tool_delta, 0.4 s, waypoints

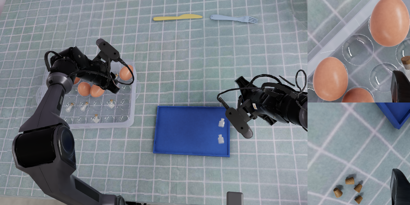R 92 802 333, -20 89 42, -54 -46 70, 13. L -297 786 429, 17 96 23, 70 5 -72, 17. Camera 863, -19 90 39, 98 21 0

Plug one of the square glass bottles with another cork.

R456479510529494538499 L490523529492496501494
